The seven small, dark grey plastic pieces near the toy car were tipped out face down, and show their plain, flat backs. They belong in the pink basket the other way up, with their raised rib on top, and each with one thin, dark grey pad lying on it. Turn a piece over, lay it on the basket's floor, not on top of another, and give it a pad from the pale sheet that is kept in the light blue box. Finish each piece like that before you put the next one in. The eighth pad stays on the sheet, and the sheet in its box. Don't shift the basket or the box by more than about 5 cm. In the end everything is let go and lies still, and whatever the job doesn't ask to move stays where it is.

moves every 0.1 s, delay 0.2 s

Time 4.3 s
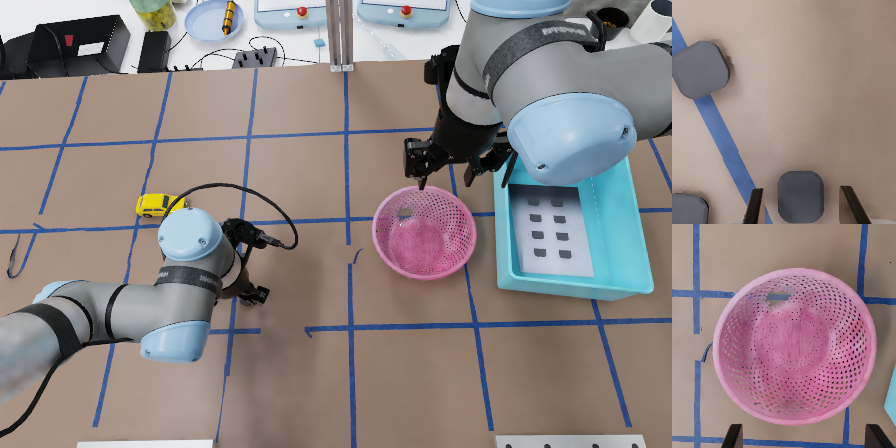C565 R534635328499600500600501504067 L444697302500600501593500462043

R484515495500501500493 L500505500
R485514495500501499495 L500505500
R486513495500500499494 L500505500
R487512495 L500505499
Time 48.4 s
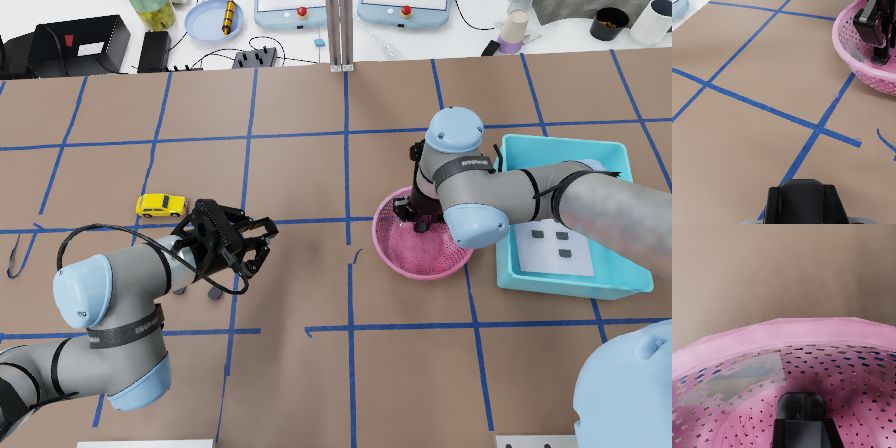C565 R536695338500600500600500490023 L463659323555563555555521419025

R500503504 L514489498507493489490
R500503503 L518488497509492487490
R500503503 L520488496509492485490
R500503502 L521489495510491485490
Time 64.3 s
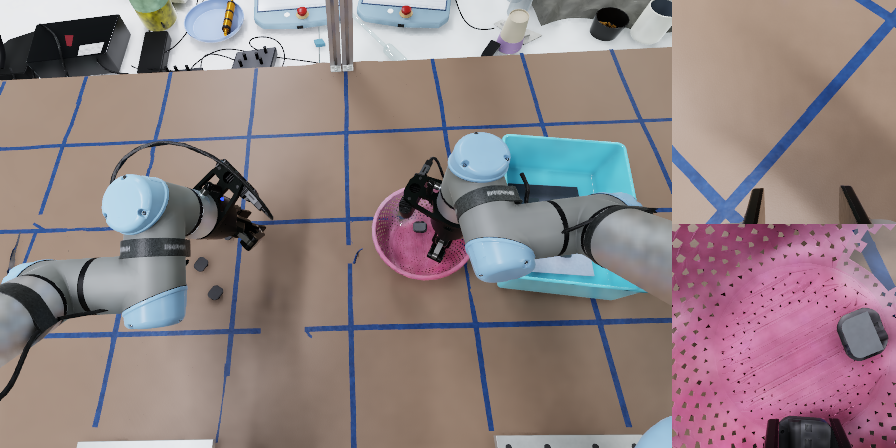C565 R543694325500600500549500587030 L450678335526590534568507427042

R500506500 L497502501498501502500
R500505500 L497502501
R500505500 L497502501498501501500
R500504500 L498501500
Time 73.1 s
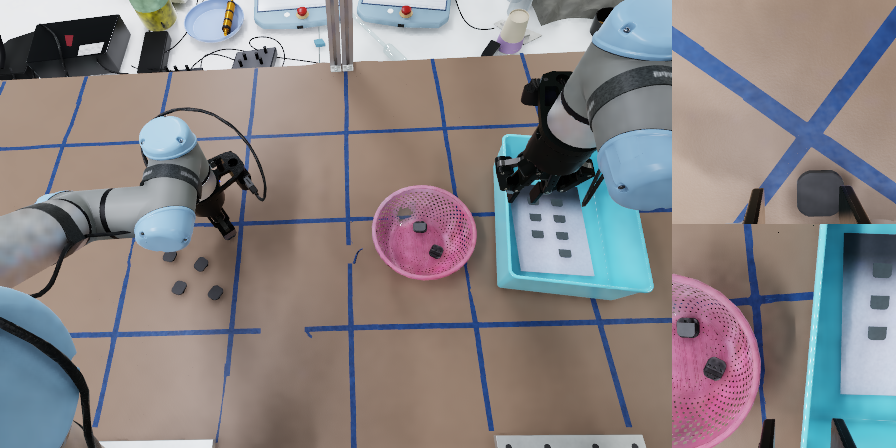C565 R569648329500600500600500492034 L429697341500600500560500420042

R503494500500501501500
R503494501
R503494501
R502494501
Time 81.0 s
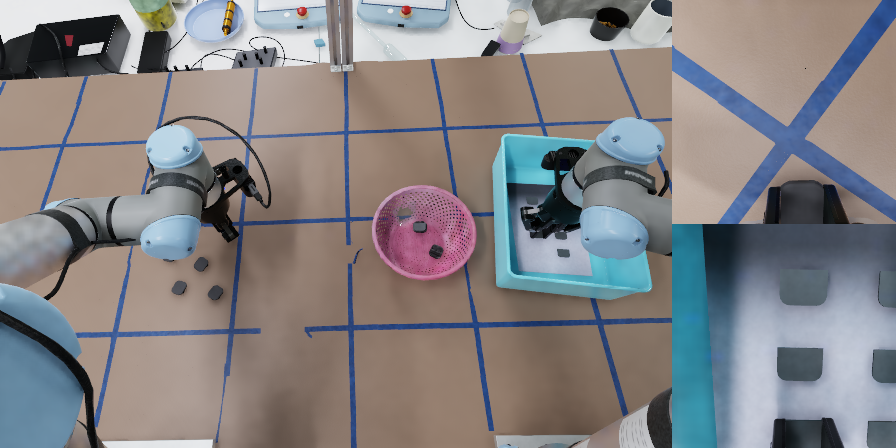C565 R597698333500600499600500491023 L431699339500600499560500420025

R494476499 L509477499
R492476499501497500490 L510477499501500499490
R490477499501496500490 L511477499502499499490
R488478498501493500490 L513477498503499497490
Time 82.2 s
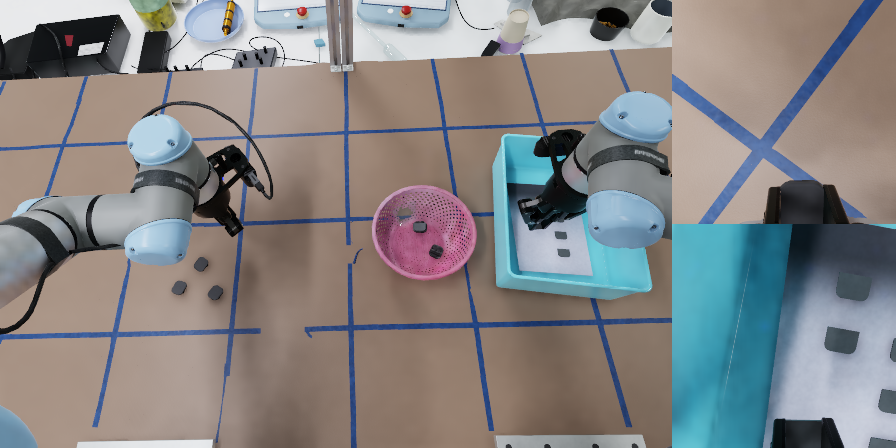C565 R590684332500600500600500508023 L438685337507599508562502422025

R486480497500484500490 L515479498512497490490
R486480497500483500490 L515479497512497490490
R485480498500483500490 L515478497512496490490
R485480498501483499490 L515478497512496490490
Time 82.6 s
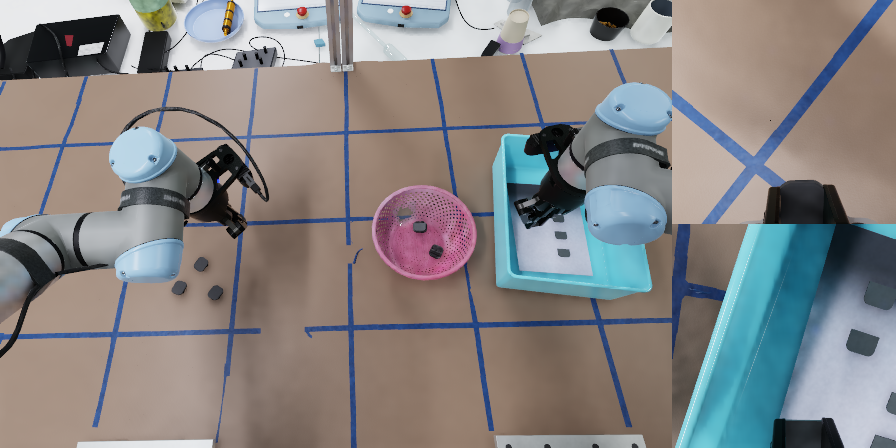C565 R586679332499600500598501521023 L442680336515597518565504424025

R485480498501484499490 L515478497512496490490
R485479498501484500490 L515479498512497489490
R485479497500484500490 L515479498512497489490
R485479497500483500490 L515479498513497489490
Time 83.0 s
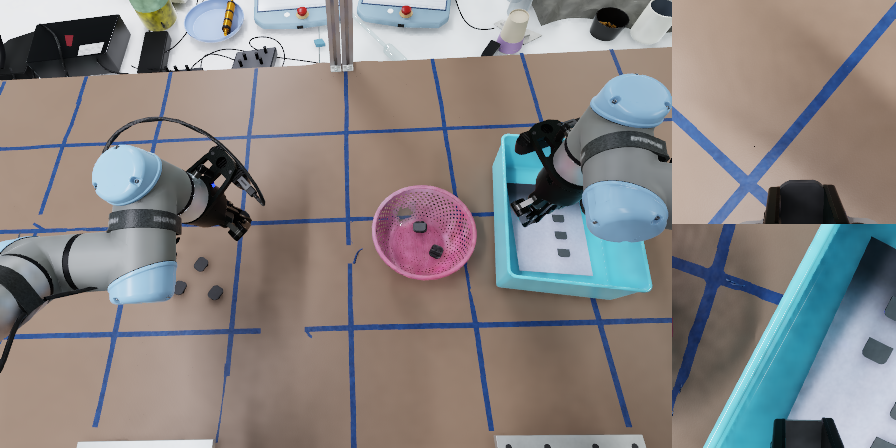C565 R583675331500600500594500535023 L446675336522593528567506426025

R485480497500484500490 L515479497512497490490
R486480497500484500490 L515478497512497490490
R486480497500484500490 L515478497512497490490
R486480498500484500490 L515478497512497490490
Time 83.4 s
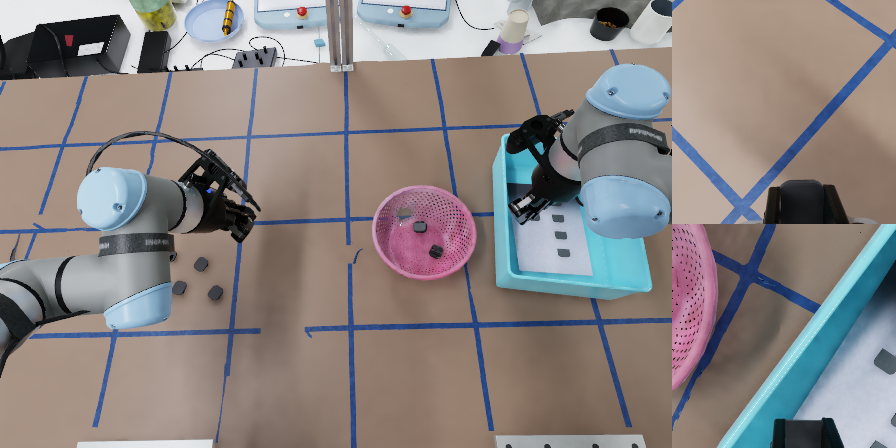C565 R579670330500600500588500547023 L449670335530588538570507429025

R485480498500483500490 L515479497512497490490
R485480498500483500490 L515479497512497490490
R485480497500483500490 L516480496512497489490
R485479497500483500490 L512484497510497492490
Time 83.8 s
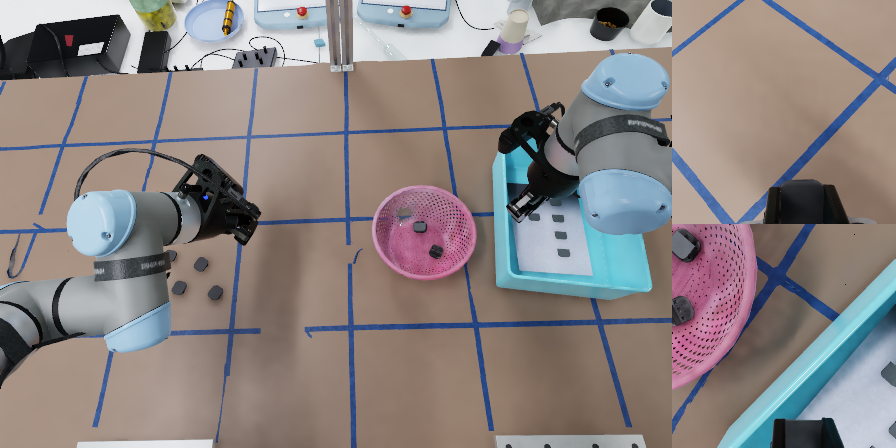C565 R576666330500600500581501559023 L453665335536581547572508431025

R485479497500483500490 L508489498507498494490
R485479497501483500490 L505493499504499497490
R486480497501484500490 L502496499
R489484498501488499490 L501498499
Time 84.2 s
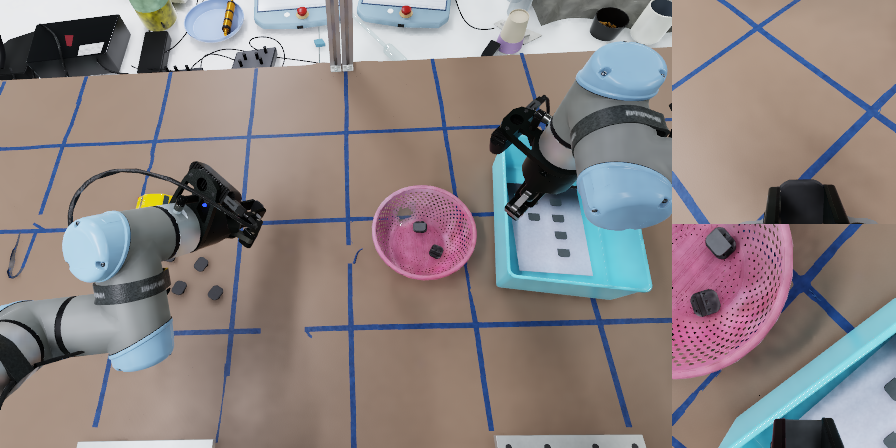C565 R572661329499600499572501569023 L456661334540574554574509434025

R490485498500489499490
R490486498500489499490
R491487499500490500490
R491487499500491500490
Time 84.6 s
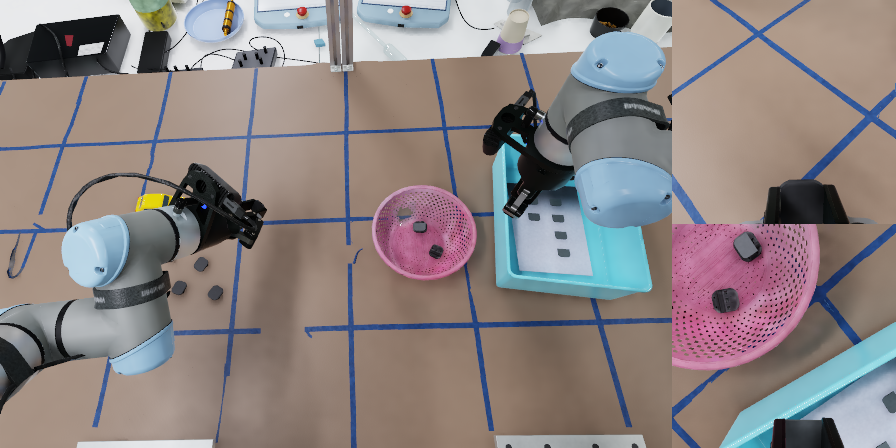C565 R569658329500600500564500577023 L456661334540573555575509434025

R492488499500492500490
R492488499500493500490
R492489498500494500490
R493489498500494500490
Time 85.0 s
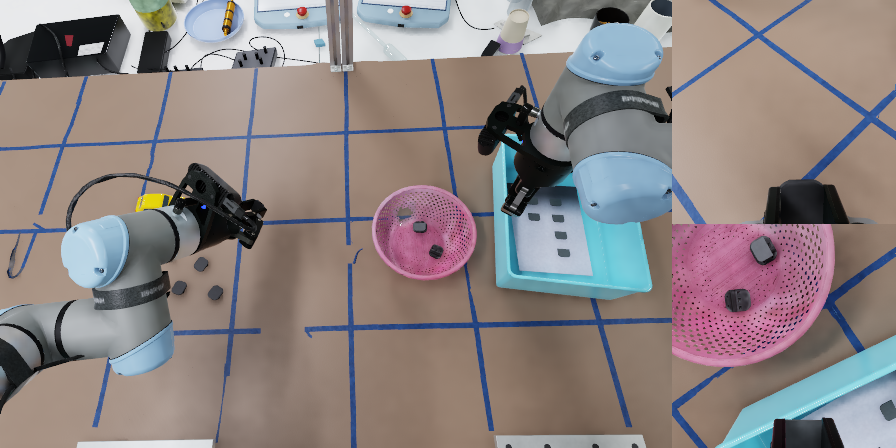C565 R567655328500600500557500582023 L456660334541573556575509434025

R494490498500495500490
R494491499500495500490
R495492499500496500490
R495492499500496500490
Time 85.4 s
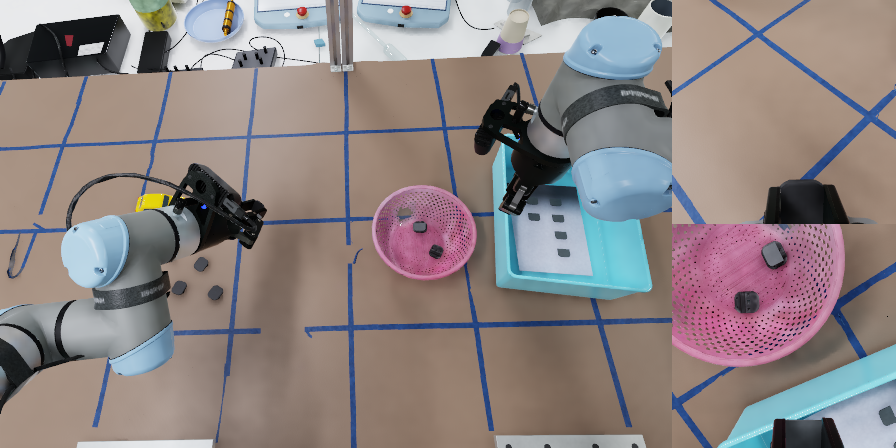C565 R565653328500600500553500584023 L456661334541573555575509434025

R496493499501497500490
R497494499
R497494500
R497495500
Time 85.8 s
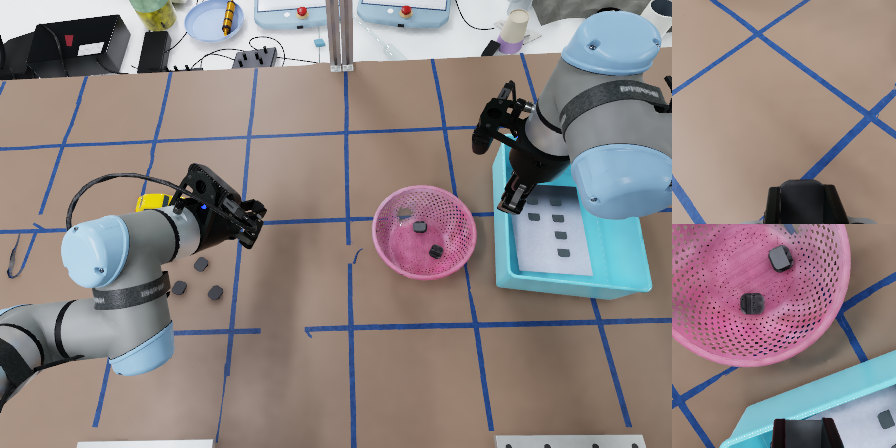C565 R564651328500600500551500586023 L456661334541573555575509434025

R497495500500499500490
R497495500
R497495499
R497495499
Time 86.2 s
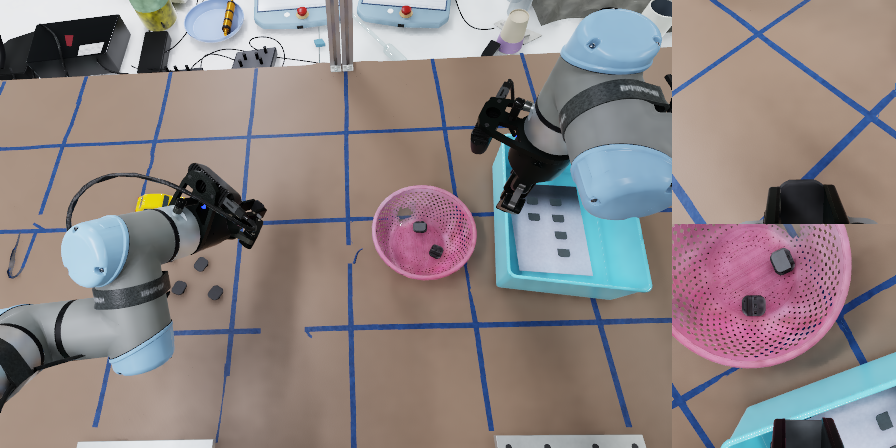C565 R563650328500600500550500587023 L456661334540573555575509434025

R498495499
R498495499500499500490
R498495500
R497495500
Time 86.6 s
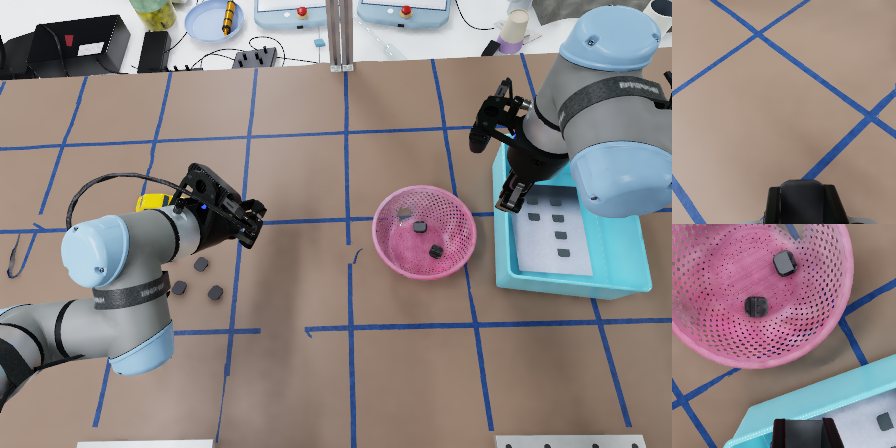C565 R562649328500600500550500587023 L456661334540573555575509434025

R497495500
R498496499
R498497499
R499497499
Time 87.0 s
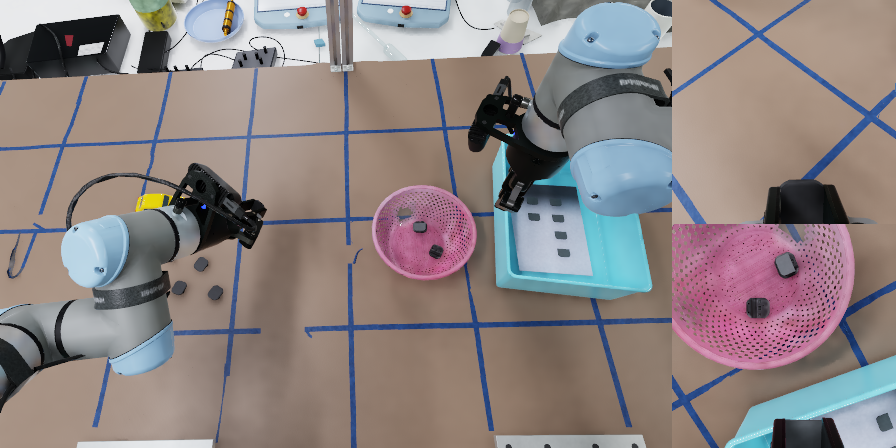C565 R562649328500600500549500587023 L456661334540573555575509434025

R499498500
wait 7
R498507501
R492525504
R483550507
R473579506
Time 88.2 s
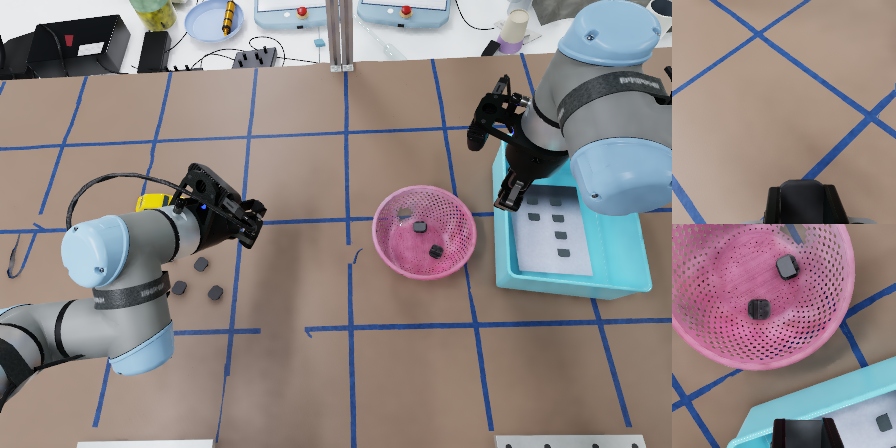C565 R561648328500600500549500587023 L456661334540573555575509434025

R465601502
R460613495
R459614487
R463603482
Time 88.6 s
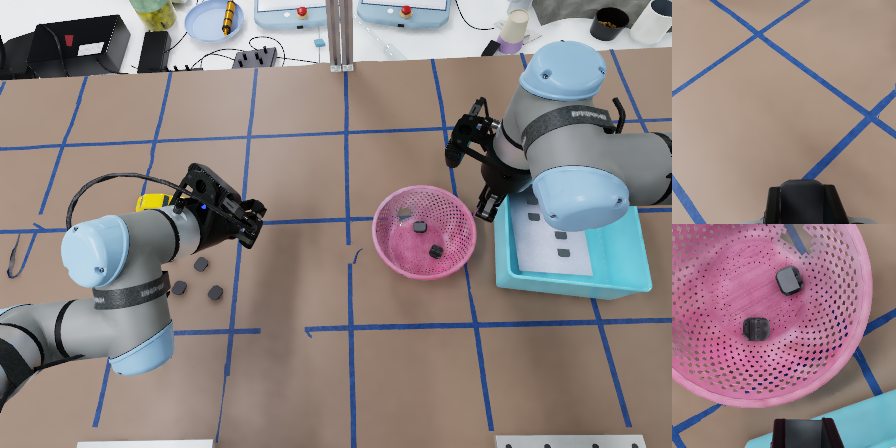C565 R555664329500600500549500587023 L456661334540573555575509434025

R471581482
R481554485
R489532490
R494517494
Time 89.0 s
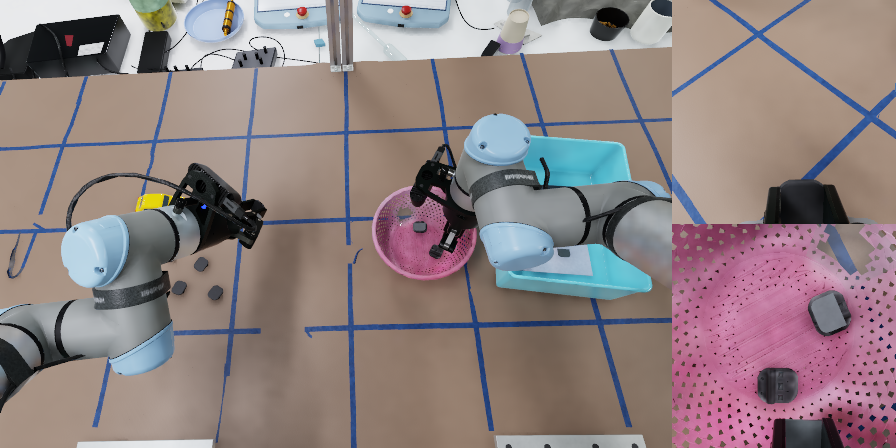C565 R546688327500600500549500587023 L456661334540573555575509434025

R498509496
R499505498
R500504498
R500503499
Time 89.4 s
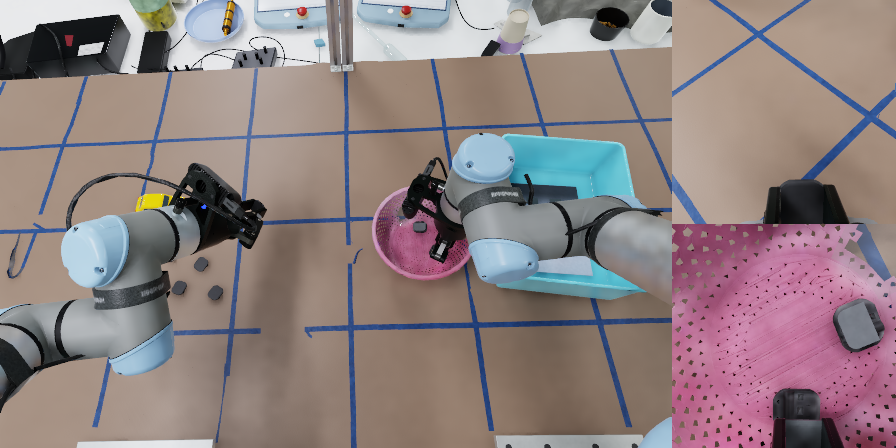C565 R544694325500600500549500587023 L456661334540573555575509434025

hold
hold
hold
hold
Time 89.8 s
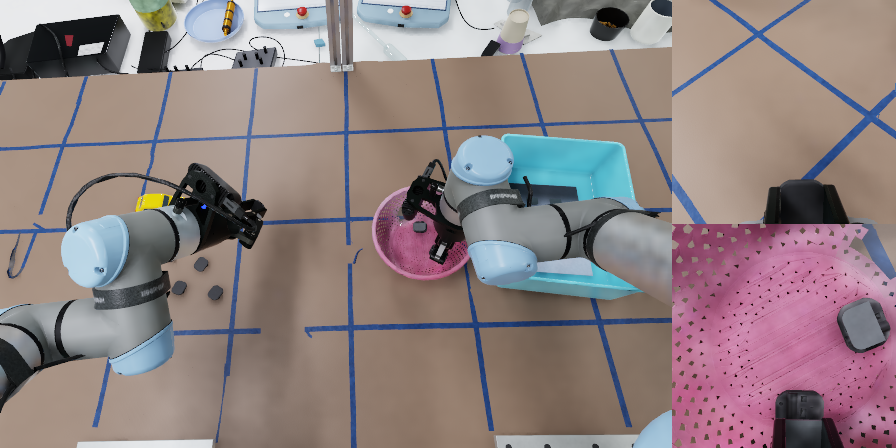C565 R544695325500600500549500587023 L456661334540573555575509434025

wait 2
R499500501
R498500501 L505496499503499497490
R497501501 L509492498506498495490
R497501501500501500490 L514489496509497492490
R497502501 L517488495510497491490
R497502501 L519488493511497490490
R497503501 L520488492512497490490
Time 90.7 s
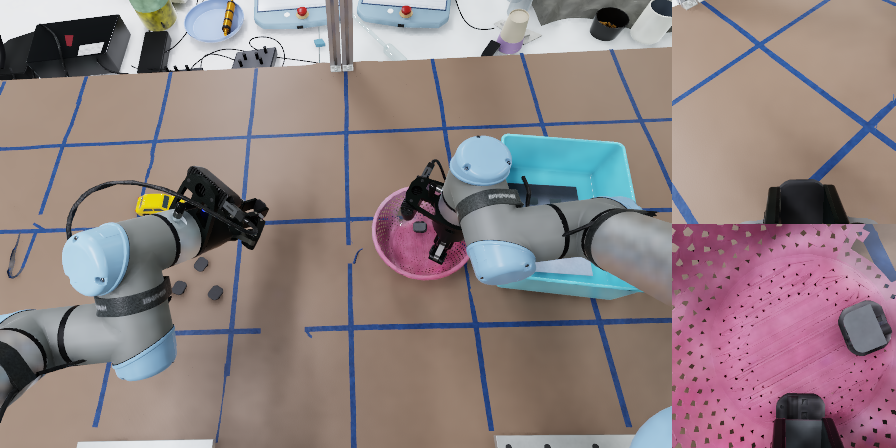C565 R544695325500600500549500587023 L458659333542569559576509435025

R498503501 L521490492512497490490
R498503501 L522491491512497490490
R499503501 L522493490512497490490
R499503501 L522494490512497490490
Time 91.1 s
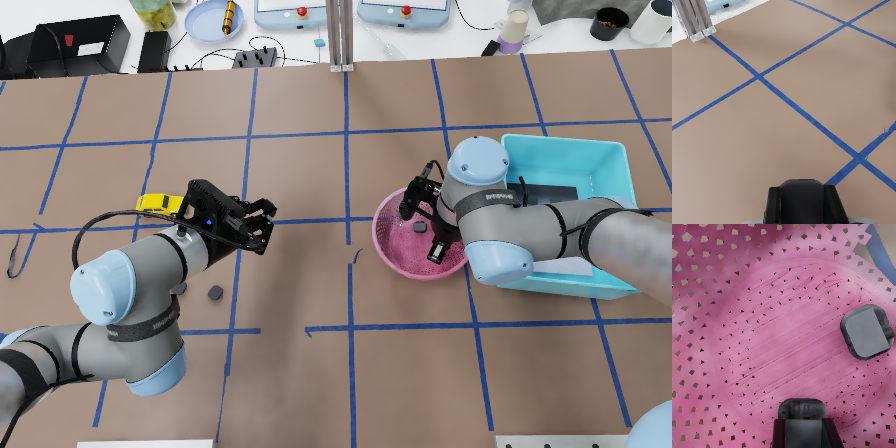C565 R543696325500600500550500587023 L462656332546559566578508438025

R499503501 L522496489512497490490
R499504501 L522497489512497489490
R499503501500501500514 L522497489512497489490
R500502501500501500508 L522498489512497489490
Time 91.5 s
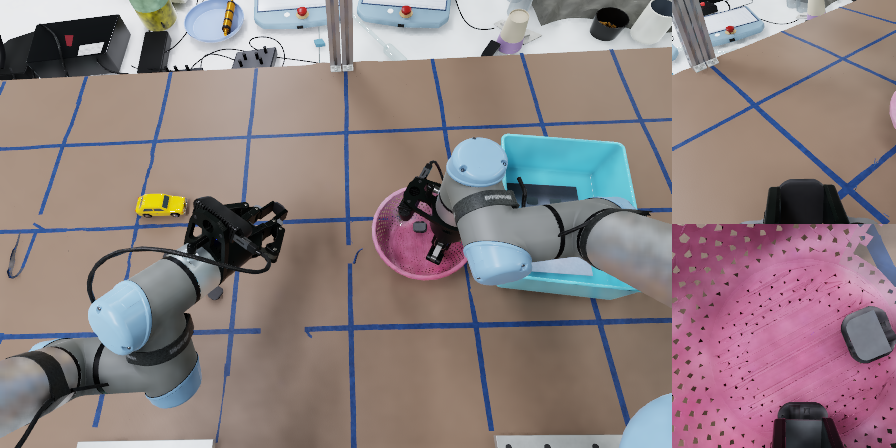C565 R543696325500600500550500587023 L468655329549548573581508441025

R500501500500501500508 L522498488512497490490
R500501501500501500508 L522498488512497490490
R500494501500500500505 L522499488512497490490
R500488501 L522499488512497490490
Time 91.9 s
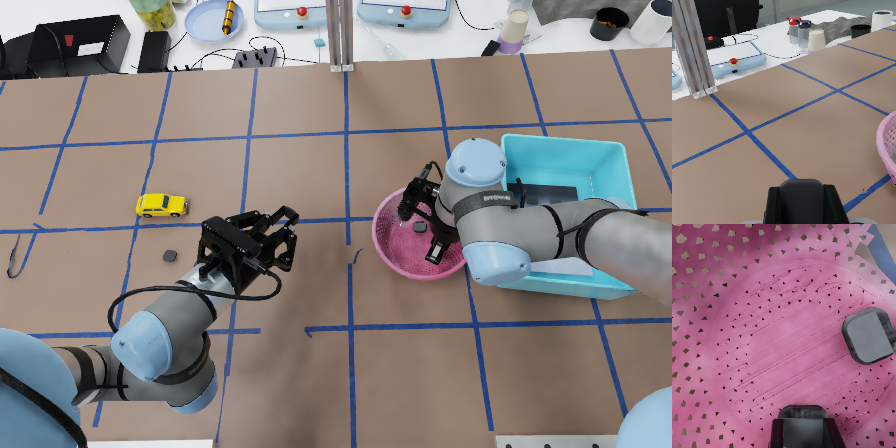C565 R543697325500600500550500586029 L473654327550536578583506444025

R499483500 L521498489512497490490
R499478500 L521498489512497489490
R497476500 L521498489512497489490
R495476500 L521499489512497490490
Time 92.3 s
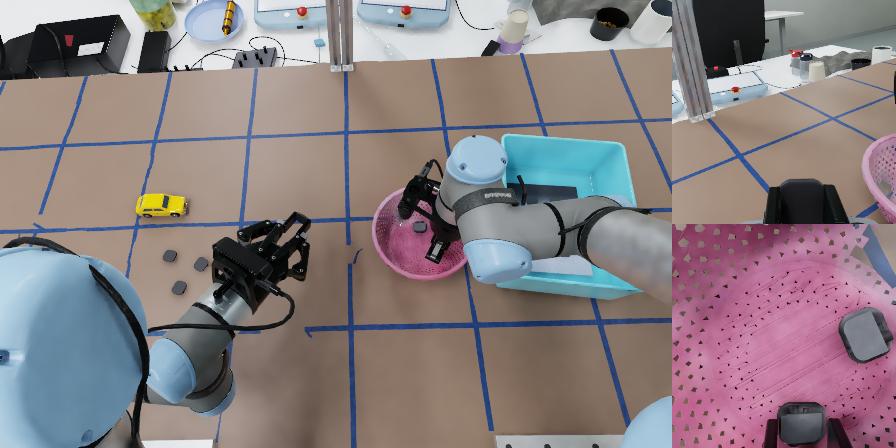C565 R543695325500600499550501586030 L478654324551524583584505447025

R492476500498500502500 L521499489511497491490
R489477499496500503500 L521499489510497492490
R486478499492500505500 L520499489509497493490
R484480499489500506500 L519499490507498494490
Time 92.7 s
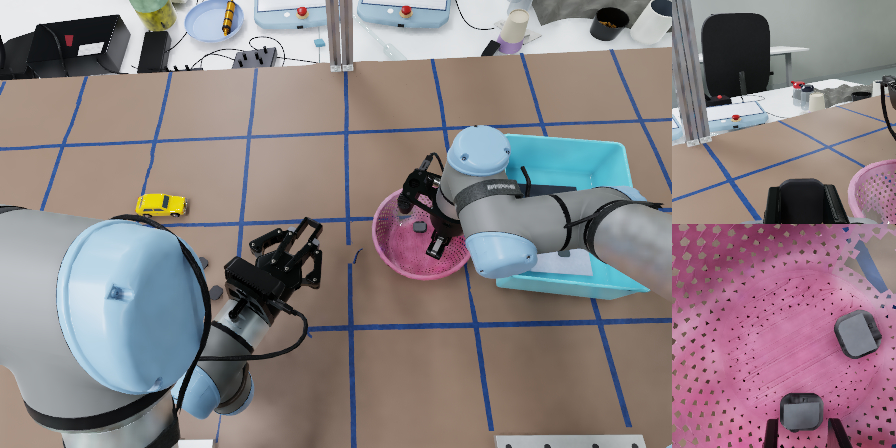C565 R542690325500600499550501586030 L483654322550512586586502449025

R482481499486500508500 L518499491506498495490
R481483498483500509500 L517499492504499496490
R480485498481500510500 L516500493503499497490
R479486498480500511500 L515500494502499498490
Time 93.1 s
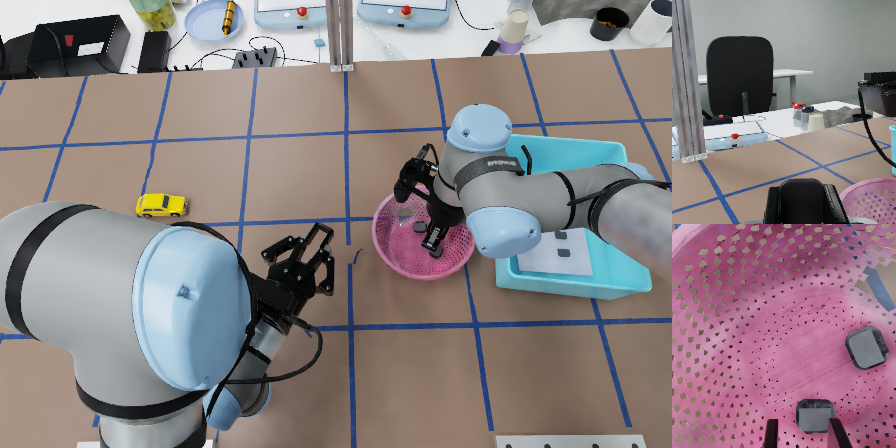C565 R538685325495599491550511586030 L488653319549504587587501451025

R478486498480500512500 L513500495
R478486498480500512500 L513500495
R478486498480500512505 L512500496
R478486498480499512505 L511500497
